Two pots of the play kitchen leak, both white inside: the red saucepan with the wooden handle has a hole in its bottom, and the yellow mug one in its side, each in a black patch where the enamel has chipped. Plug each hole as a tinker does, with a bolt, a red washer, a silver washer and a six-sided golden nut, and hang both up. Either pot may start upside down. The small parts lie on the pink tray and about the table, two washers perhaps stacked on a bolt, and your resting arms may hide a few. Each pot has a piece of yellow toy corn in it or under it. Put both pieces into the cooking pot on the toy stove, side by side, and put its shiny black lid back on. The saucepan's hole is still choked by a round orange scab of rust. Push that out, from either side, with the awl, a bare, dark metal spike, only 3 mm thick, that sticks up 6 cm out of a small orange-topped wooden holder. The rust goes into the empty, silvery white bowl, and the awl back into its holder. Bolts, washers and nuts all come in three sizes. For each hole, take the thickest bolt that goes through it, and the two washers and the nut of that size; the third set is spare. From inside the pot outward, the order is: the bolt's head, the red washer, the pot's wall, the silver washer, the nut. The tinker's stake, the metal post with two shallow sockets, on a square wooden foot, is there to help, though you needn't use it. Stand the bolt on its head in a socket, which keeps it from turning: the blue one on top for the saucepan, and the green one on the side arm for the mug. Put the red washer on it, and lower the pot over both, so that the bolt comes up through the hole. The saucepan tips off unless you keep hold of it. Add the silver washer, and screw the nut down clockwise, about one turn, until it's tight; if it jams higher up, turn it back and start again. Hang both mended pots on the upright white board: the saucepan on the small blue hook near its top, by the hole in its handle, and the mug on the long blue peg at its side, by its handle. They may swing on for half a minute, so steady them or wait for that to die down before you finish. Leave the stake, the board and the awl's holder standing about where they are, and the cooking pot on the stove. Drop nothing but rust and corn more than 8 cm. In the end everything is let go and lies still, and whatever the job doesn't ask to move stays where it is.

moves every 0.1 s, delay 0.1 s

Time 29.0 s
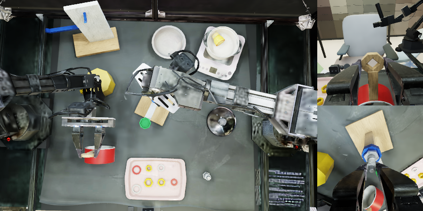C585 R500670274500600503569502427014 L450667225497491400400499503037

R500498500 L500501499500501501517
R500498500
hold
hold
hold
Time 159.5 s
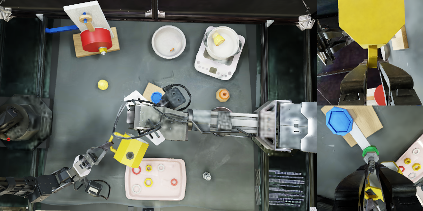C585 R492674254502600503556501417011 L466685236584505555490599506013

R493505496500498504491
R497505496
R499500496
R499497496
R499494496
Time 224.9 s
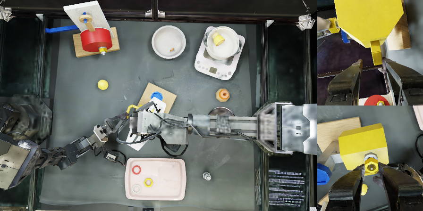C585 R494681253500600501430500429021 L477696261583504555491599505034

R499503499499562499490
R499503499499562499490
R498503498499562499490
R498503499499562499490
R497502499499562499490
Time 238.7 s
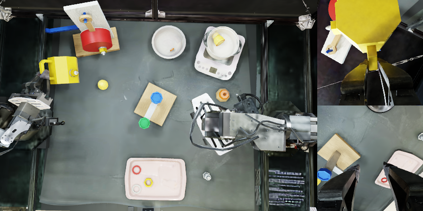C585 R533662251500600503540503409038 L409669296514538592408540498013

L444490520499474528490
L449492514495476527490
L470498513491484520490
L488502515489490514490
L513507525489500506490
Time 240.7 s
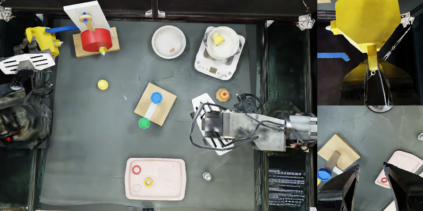C585 R533662251500600503540503409038 L401673320481554582402498479013

hold
L504501501498500500490
L508499502496500500490
L516501503494500501490
L522501505492500501490
L524501505494501501490
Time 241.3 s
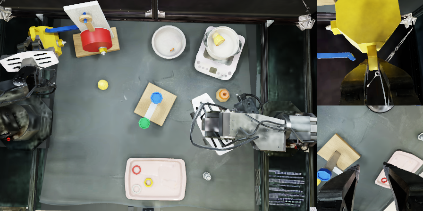C585 R533662251500600503540503409038 L406673322480559578402494480013

L523501504496500500490
L520502503500500501490
L519503503504500503490
L516505501509501505490
L512506500512501507490
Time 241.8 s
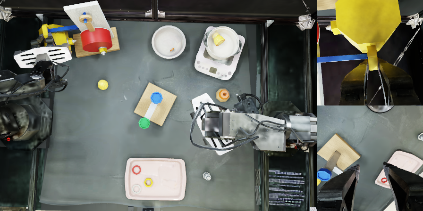C585 R533662251500600503540503409038 L414675324477557579403491478013

L508506499512501508490
L503507497511502508490
L500506497508502507490
L499504496506502505490
L497503497503501503490
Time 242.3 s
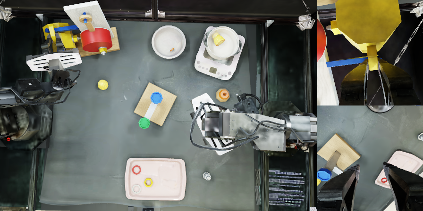C585 R533662251500600503540503409038 L417676324474542587404486478013

L497502496
L497501496
L497501496
L497501496
L498500497
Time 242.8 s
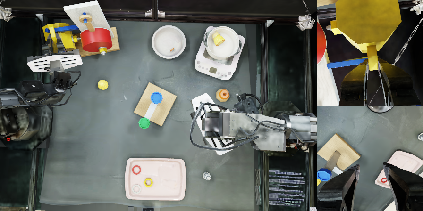C585 R533662251500600503540503409038 L417677324474541587404485478013

L498500499
hold
hold
hold
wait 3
L500500500500500500530
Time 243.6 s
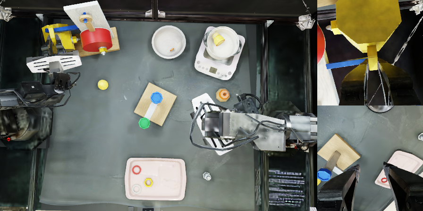C585 R533662251500600503540503409038 L416677324474541587404485478013

L500500500500500500530
L500500500500500500523
L500500500500500500506
hold
hold
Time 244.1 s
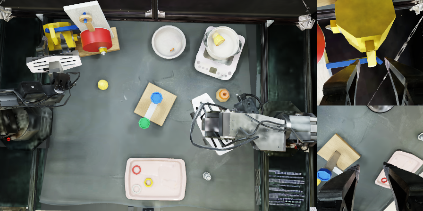C585 R533662251500600503540503409038 L416677324474541587404485478042

hold
hold
hold
hold
L502498496
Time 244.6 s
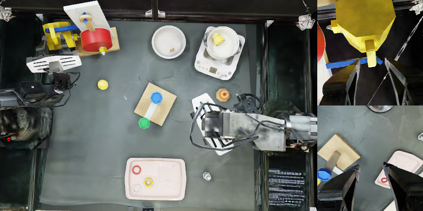C585 R533662251500600503540503409038 L416677324474541587404485478042

L503497492
L506493482499499499500
L508490476
L508495471494495497520
L507501470489491495520
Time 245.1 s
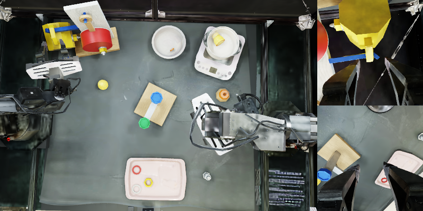C585 R533662251500600503540503409038 L418675316472543586404485476051

L507514470481485491511
L508524471475481487500
L516529471471479483500
L521529471470477480500
L532525470470477477500
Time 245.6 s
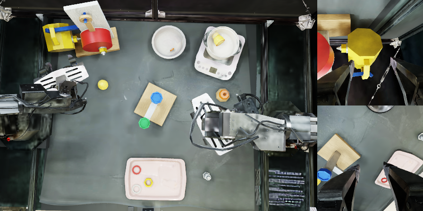C585 R533662251500600503540503409038 L421685302463575555411490455062

L541520471471477475500
L550512474473478474500
L556505477474479472500
L554503483479483475500
L551505489483486478500
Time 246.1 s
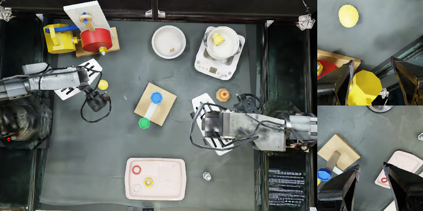C585 R533662251500600503540503409038 L439692289483598510428495431062

L538510495489490484500
L527513499494493489500
L517511502497496493500
L511509502499499496500
L507505503500499497500
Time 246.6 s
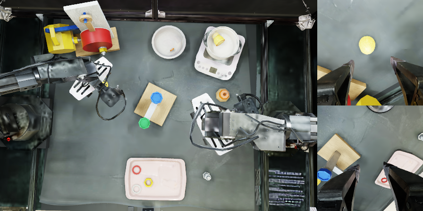C585 R533662251500600503540503409038 L449698287496600499433497426062

L504502502
L502500501
L502500501
L502500502
L502500501
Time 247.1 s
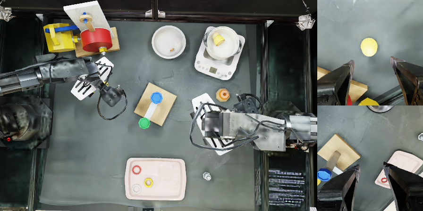C585 R533662251500600503540503409038 L449698287497600500433498426062

L502500501
hold
hold
hold
hold
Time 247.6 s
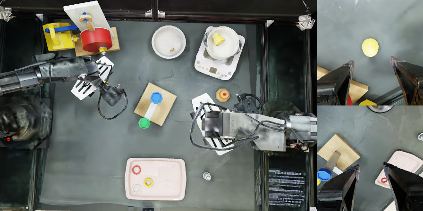C585 R533662251500600503540503409038 L450698288498600499434498425062

hold
hold
hold
hold
hold
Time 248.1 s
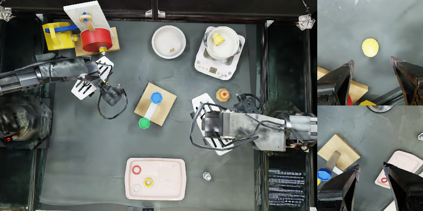C585 R533662251500600503540503409038 L450699288498600499434498425062

hold
hold
hold
hold
hold
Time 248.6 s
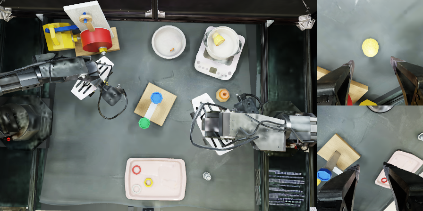C585 R533662251500600503540503409038 L450699288498600499434498425062

hold
hold
hold
hold
hold
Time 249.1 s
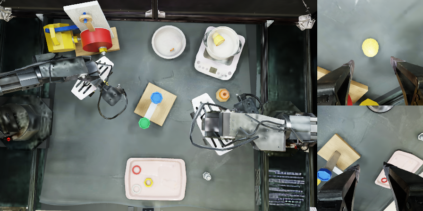C585 R533662251500600503540503409038 L450699288498600499434498425062

hold
hold
hold
hold
hold
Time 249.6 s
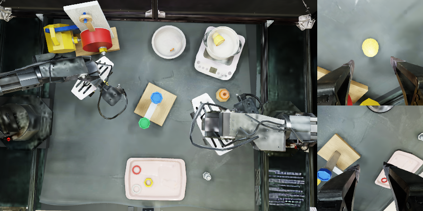C585 R533662251500600503540503409038 L450699288498600499434498425062

hold
hold
hold
hold
hold
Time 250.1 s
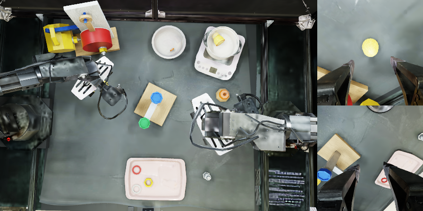C585 R533662251500600503540503409038 L450699288498600499434498425062

hold
hold
hold
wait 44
R506504501500498500509 L500504500
R512508501500495500509 L500509500
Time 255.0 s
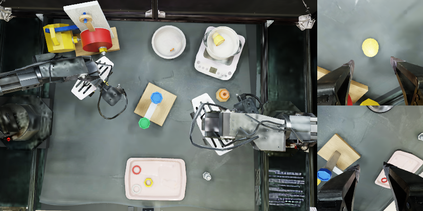C585 R534663251500600503541503409042 L450699288498600499434498425062

R524516503500490500505 L500517500
R535523504500487500500 L498525500
R546533505500484501500 L495529499
R554539504500482501500 L494531498
R552543503500483500500 L494526499
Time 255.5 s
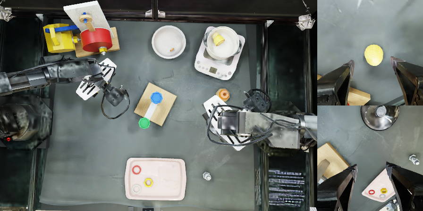C585 R549674252499600503561503420046 L451708288499600500434499425062

R548543502500484500500 L494521499
R536542501500488500500 L494514499
R527539501500492500500 L494510499
R515534501500496499500 L494506499
R508529501 L494504499
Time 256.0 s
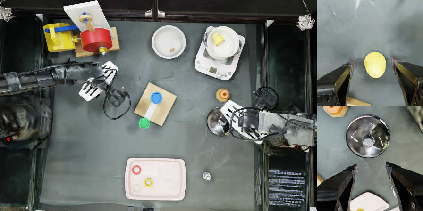C585 R563691252497600503573504432046 L451713288499600500433499425062

R504521501 L493503499499499502460
R504516501 L494503499499499502460
R503509501 L494503499499500501460
R503506500 L495503499499500501468
R503504500 L496502500499499501468
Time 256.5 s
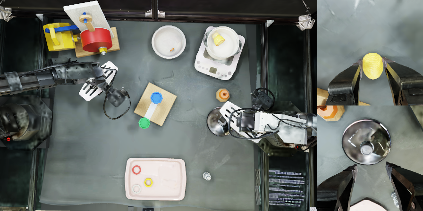C585 R564696252497600503574504432046 L451713288499600499434499425033

R503504500 L495502499500500501468
R503503501 L495500499
R503503501 L496496500
R502502501 L500489500499499500490
R502501501 L505482501499498498490
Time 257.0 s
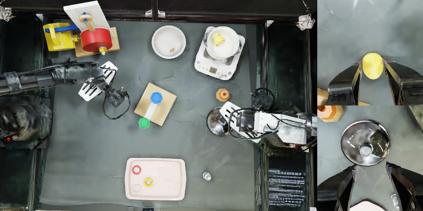C585 R564697252498600503574503432046 L449713288497600499434497425033

L523475503499496492490
L539472506498495487490
L557474511497492481490
L569476514497490477490
L574479519496488476490
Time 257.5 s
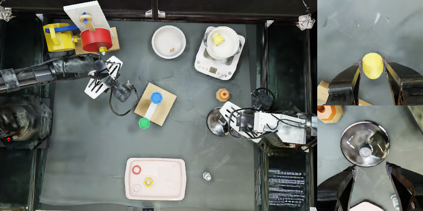C585 R564697252498600503574503432046 L465705290515599494442505419033

L576478522496488475490
L576476526497487474490
L576472528497486474490
L575471526497486475490
L575470524497487475490
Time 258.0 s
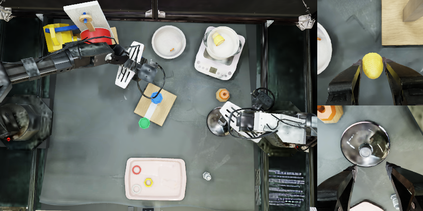C585 R564697252498600503574503433046 L497699298549587495463515408033

L577469521496488474490
L578468518495489474490
L579467516494488474490
L579466516494487474490
L579465515493486473490
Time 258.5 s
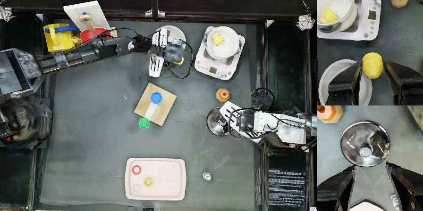C585 R564697252498600503574503433046 L529692308576565501488516402033

L579464516492484472490
L571471517491484474490
L563475517491484477490
L552485511493489482490
L544490506496493486490
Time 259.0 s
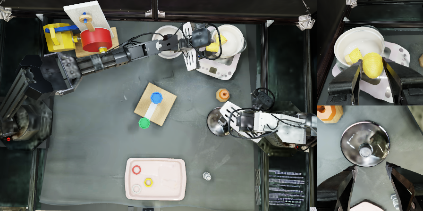C585 R564697252498600503574503433046 L557690317590540515516502401033

L534492502498497491490
L527493499500499494490
L519488498503501496490
L515484496504501497490
L512478494504502496490
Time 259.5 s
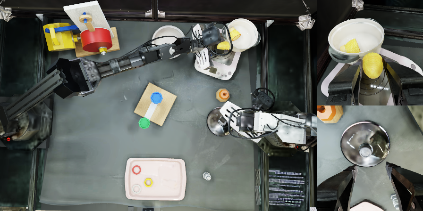C585 R564697252498600503574503433046 L566696320591537518521497402033

L510475493504502496490
L508475493503502496490
L507475492502501496490
L507474493502501496490
L507474492502501496490
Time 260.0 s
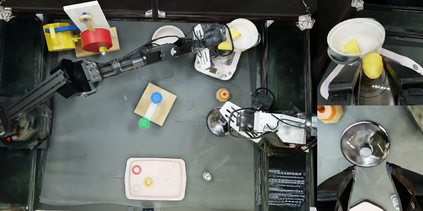C585 R564697252498600503574503433046 L566697320591536518520499402033

L506478493501501496490
L504480497501501497490
L502481500
L500484503
L500490502
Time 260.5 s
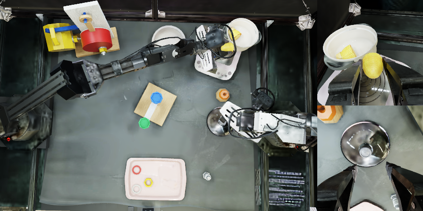C585 R564697252498600503574503433046 L568692318593534517519499402033

L500496501
hold
hold
hold
hold
hold
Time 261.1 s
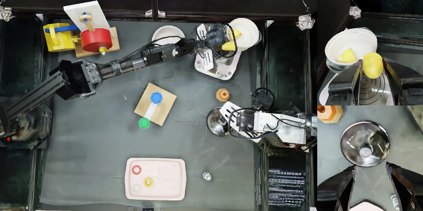C585 R564697252498600503574503433046 L568691318593533517519499402033

hold
hold
hold
hold
hold
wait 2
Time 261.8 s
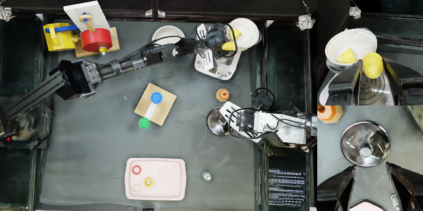C585 R564697252498600503574503433046 L568691318593533517519499402033

hold
hold
hold
hold
hold
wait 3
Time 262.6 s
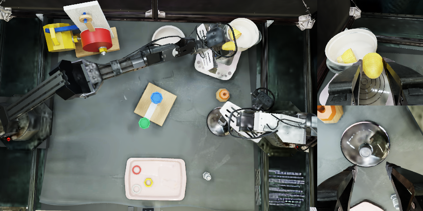C585 R564697252498600503574503433046 L568691318593533517519499402033

hold
hold
hold
hold
hold
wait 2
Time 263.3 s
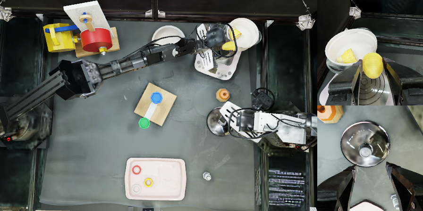C585 R564697252498600503574503433046 L568691318593533517519499402033

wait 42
R501494503500501500485
R502487506500502500485
R504476516500504501491
R505468525500506501500
R509463537500509501500
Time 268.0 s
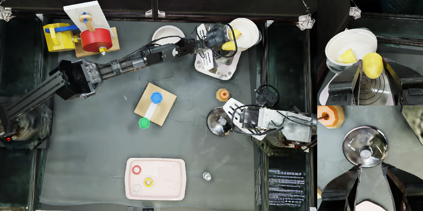C585 R567691257500600503571502430032 L568691318593533517519499402033

R513462544500509501500
R516468553500510501500
R516473558500511502500
R515480564500511502500
R515485567500511501500
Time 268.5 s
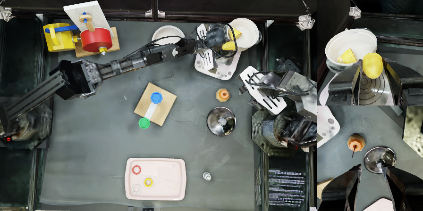C585 R575679280500600502561502421032 L568691318593533517519499402033

R515491570501511501500
R515495573501511501500
R513502572502511501500
R511507569502511501500
R507511555502508501500
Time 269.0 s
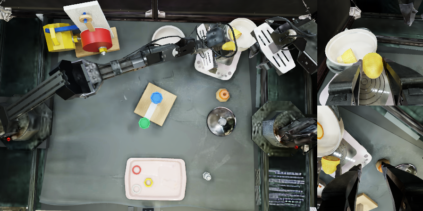C585 R583680309501600501546500411032 L568691318593533517519499402033

R505514544502506501500
R502510528503503501500
R500506517503501501500
R498500509
R498496507
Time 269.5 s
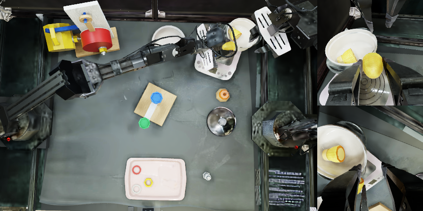C585 R585686320501600501541501409032 L568691318593533517519499402033

R499495505
R499495505
R499495505
R499494505
R499495504
R499497503
R499497502
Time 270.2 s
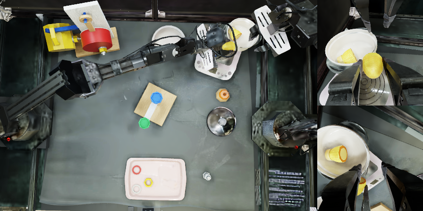C585 R585685321500600502542502409032 L568691318593533517519499402033

R500498501
hold
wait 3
R500502500
R501505501
R501510502
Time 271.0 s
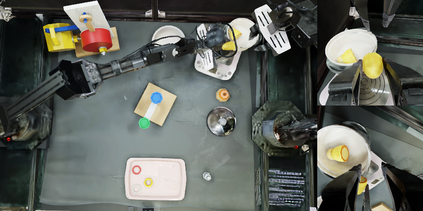C585 R585685321500600504542503409032 L568691318593533517519499402033

R502516502
R502520500
R502522498
R502521496
R502520495
